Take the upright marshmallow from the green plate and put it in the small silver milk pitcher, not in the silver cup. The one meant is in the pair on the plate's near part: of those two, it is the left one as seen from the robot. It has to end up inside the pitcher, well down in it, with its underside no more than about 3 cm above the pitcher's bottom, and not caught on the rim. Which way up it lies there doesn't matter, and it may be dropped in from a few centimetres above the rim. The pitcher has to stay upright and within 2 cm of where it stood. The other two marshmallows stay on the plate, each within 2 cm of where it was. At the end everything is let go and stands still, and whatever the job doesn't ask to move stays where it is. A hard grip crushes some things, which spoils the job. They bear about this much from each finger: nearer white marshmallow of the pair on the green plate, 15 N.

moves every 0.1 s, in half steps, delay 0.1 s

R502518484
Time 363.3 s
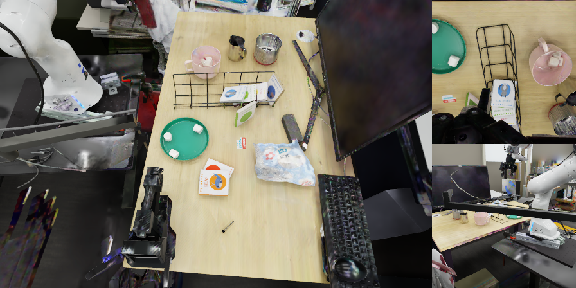C563 R449605410519598510508488599088e317550398

R505536466499500502500
R509568436497500505500
R513592412495498505500
R518618395494498507500
R518632385494496509500
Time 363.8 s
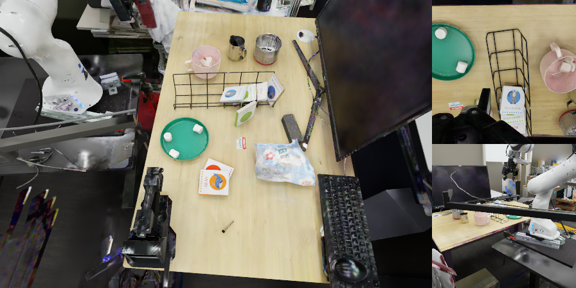C563 R450615402517598509509489599088e319548398

R518640385494496509460
R518644385496496509460
R517648389495496511460
R517650391493496511469
R518656395493496513479
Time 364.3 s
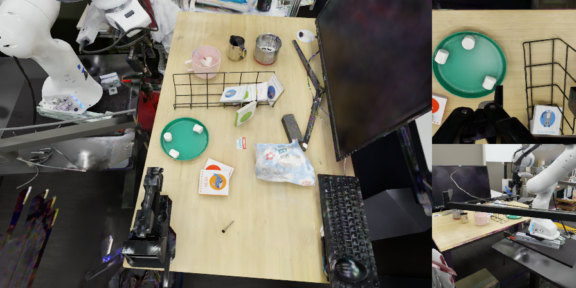C563 R452640382512599507508492599060e333539399

R516660399493496513488
R514668407492496514500
R513674412492496514500
R511664426490496514500
R516650440493496513500
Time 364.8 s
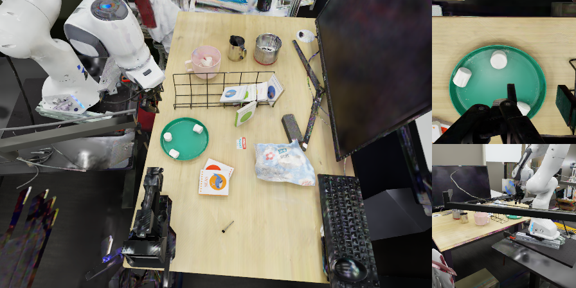C563 R453670367506600504508496600044e365529395

R518620457493496511500
R519596466494496509500
R519564474495496505500
R518542480496496501500
R518520488
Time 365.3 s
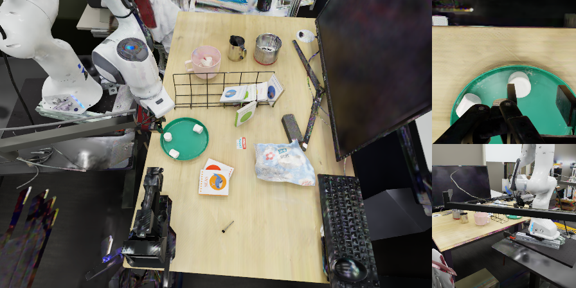C563 R453690362499600501508499600044e395531393

R517506492
R516498496
R513494497
R513496497
R513496497
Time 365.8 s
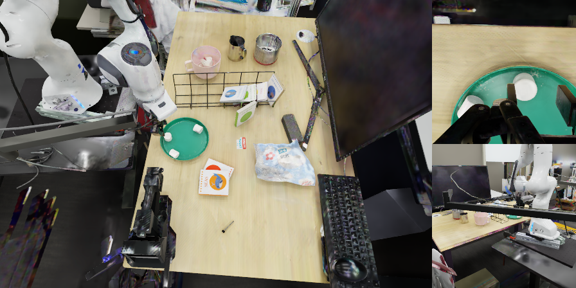C563 R454692360499600500507500600044e400533394

R511496499
R506498500
hold
hold
hold
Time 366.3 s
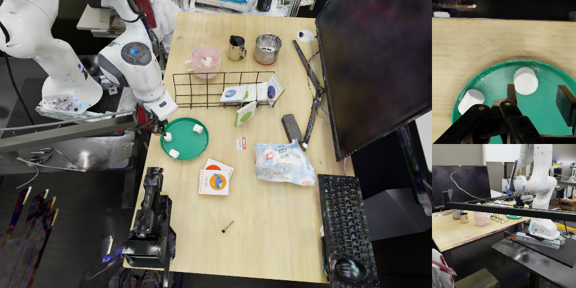C563 R455691360500600500506500600044e400533394

hold
R505520495
R512540493
R511562490
R506576487
R500570485
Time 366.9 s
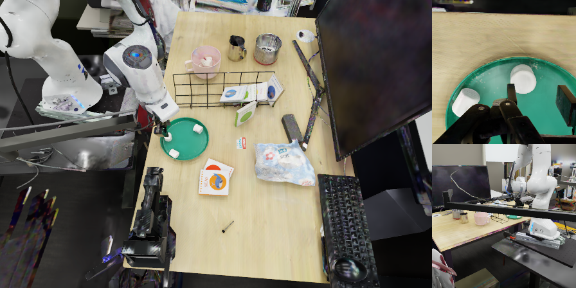C563 R457695361502600501507499600044e405535394

R498558485
R502536486499500504479
R503518488499502502479
R504506491500502500482
R504502493501502498493
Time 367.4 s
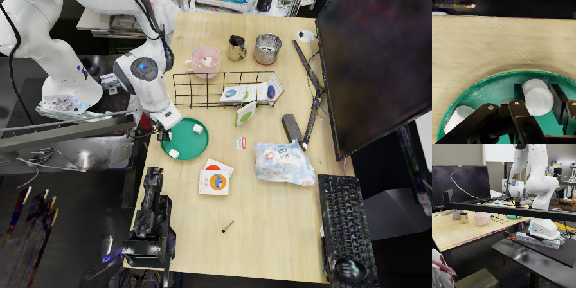C563 R456704360499600500506500600026e415540392

R502500494
R500500494
R500500494
R499500496
hold
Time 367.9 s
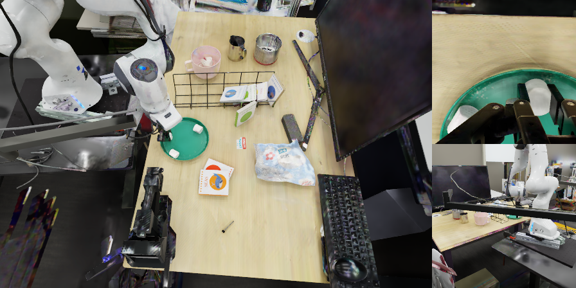C563 R456704359500600500507500600023e415541392

hold
hold
R503470503
R503440505
R511400522
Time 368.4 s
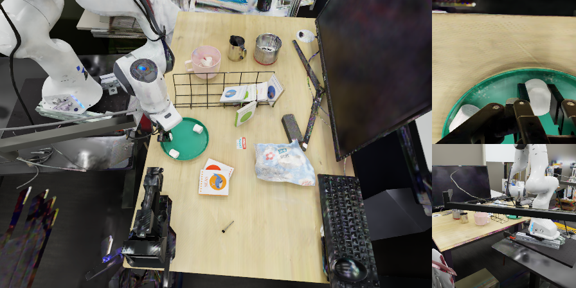C563 R457703358500600499506501600023e414540392

R517370546
R506390555506504500500
R490424553508504500500
R475460539508504502500
R471484525505504503500
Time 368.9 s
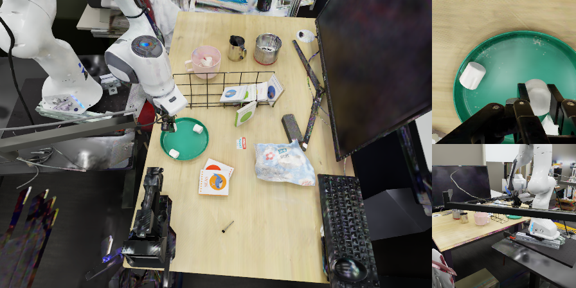C563 R463688360502600498505502600023e400533395

R474494520505504505500
R478496519505504505500
R485494517
R493492511
R497492505
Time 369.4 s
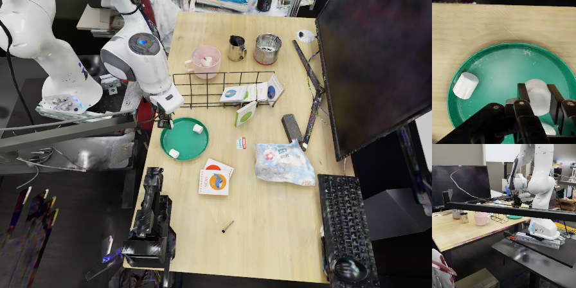C563 R459687363499600500506500600023e397532395

R499494502
hold
hold
hold
R501504498
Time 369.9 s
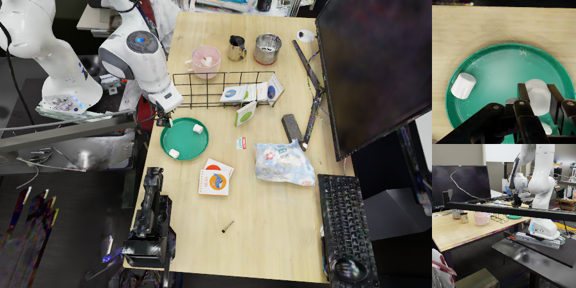C563 R459686364500600501507499600023e394531394

R501504498
R501504498
R501504498
R501504498
R501504498
R510484511
R518464525
R538436558
R558412586
R579404616
R588406635
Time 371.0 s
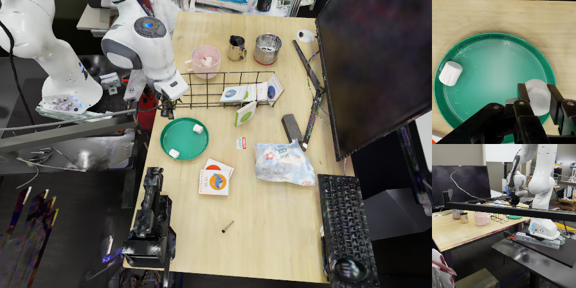C563 R464680372498600500506500600023e389530395

R594422645
R597438650
R599458650
R602474653
R606492652
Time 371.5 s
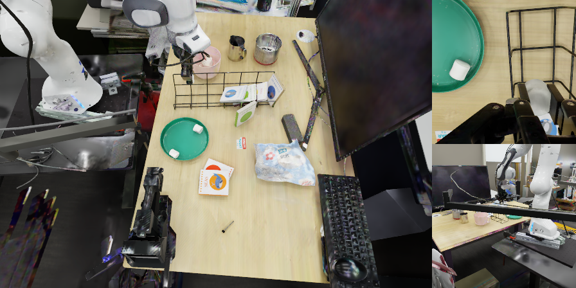C563 R480666400501600500506500600023e386529399

R610506653
R614518656
R615526659
R617536659
R617542659
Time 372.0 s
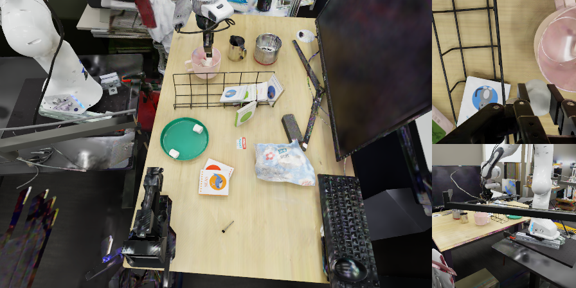C563 R498664429502600500506500600023e400533409

R617554659
R617562659
R606570646
R596574631
R578570603
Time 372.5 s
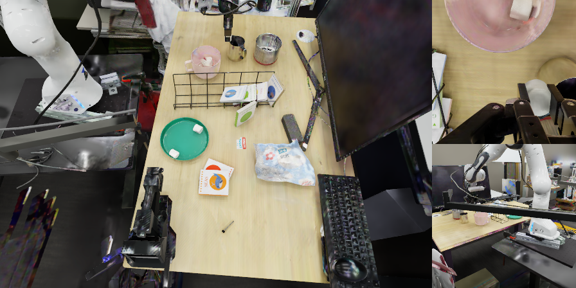C563 R515670456502600500506500600023e417544422

R563562581
R545548555
R532534542
R519522528
R513514522
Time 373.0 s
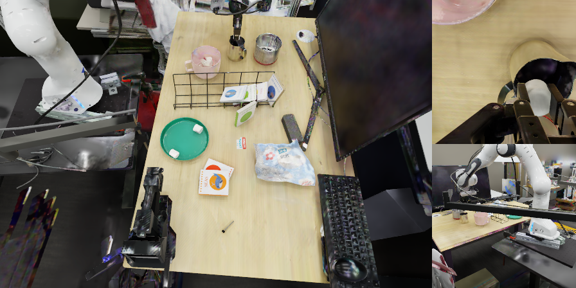C563 R524678467501600499506501600023e427554429

R506512518
R504512518
R502514515
R500514515
R501512513
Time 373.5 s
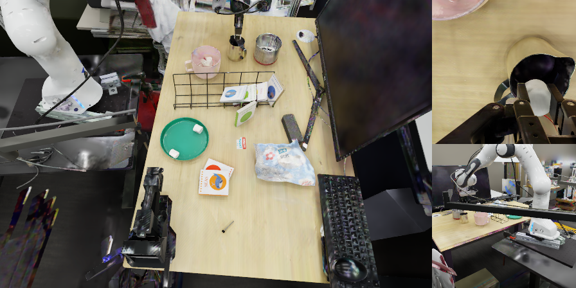C563 R525679468501600499506501600023e428556429

R502510509
R503504505
hold
hold
hold
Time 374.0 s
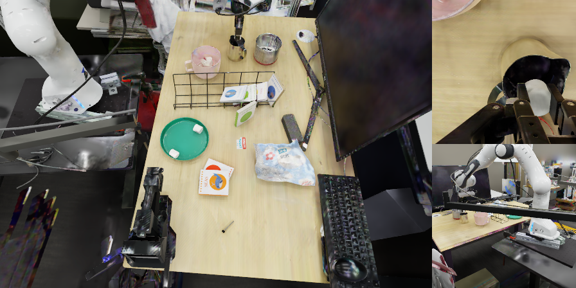C563 R525680470499600500507500600023e429557430

hold
hold
R497498497
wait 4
R496498499500498500516
R496498499500498500516
R497498497500500500513
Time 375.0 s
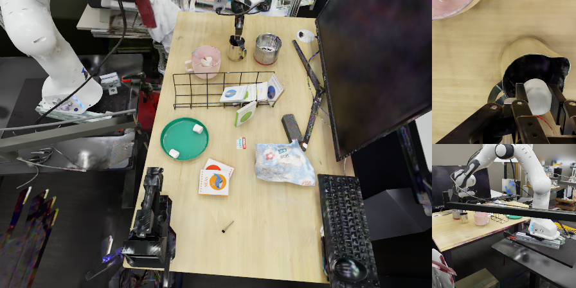C563 R526680470499600500507500600031e429557430

hold
hold
hold
hold
hold
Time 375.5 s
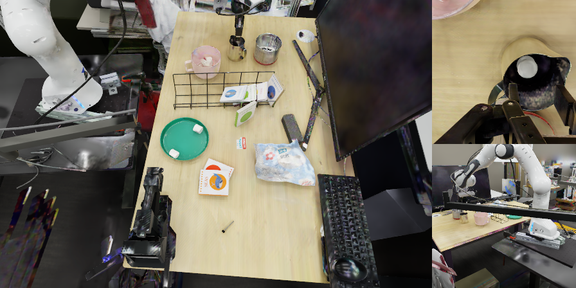C563 R526680469499600500507500600039e429557430

hold
hold
hold
R500466500501498498530
R502432501501498498530
R500396500498498499527
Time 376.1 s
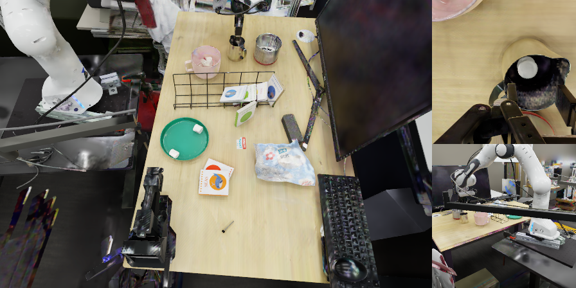C563 R525679469500600501507499600047e428556429

R498372499498498499518
R501402498498498499509
R505442497
R507482498
R509508496
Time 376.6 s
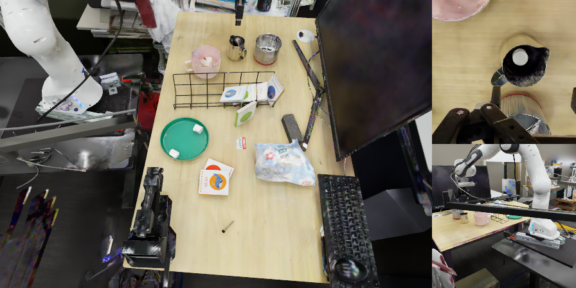C563 R524660470500600502507498600070e422549426

R509514496
R511514497
R511512499
R510508501
R512504503
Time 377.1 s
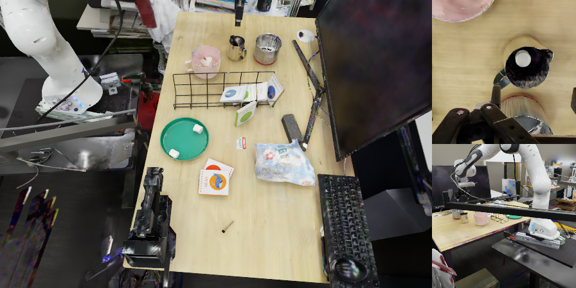C563 R524661469499600501506499600070e422549426

R512500503
R510498503
R508498502
R504498501
hold
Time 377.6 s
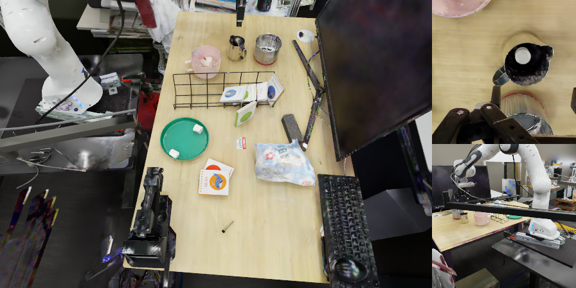C563 R525661469500600500506500600070e423550427

hold
hold
hold
hold
hold
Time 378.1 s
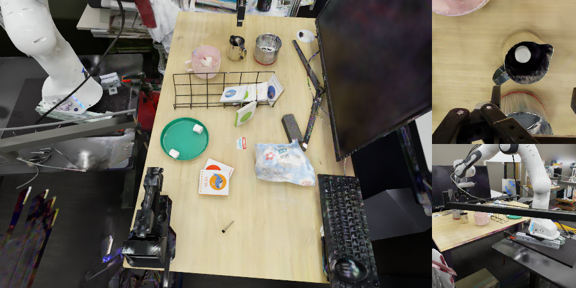C563 R526661469500600500506500600070e423550427

hold
hold
hold
hold
hold
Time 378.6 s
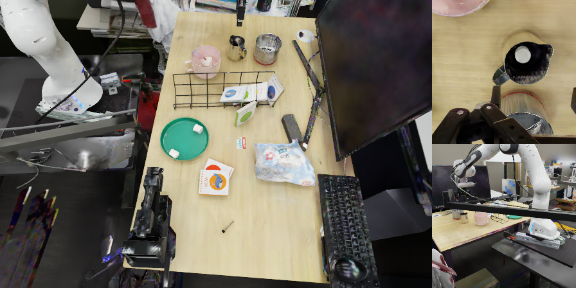C563 R526661469500600500506500600070e423550427

hold
hold
hold
hold
hold
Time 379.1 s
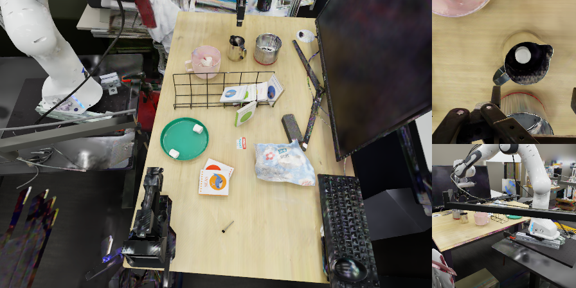C563 R525661469500600500506500600070e423550427

done
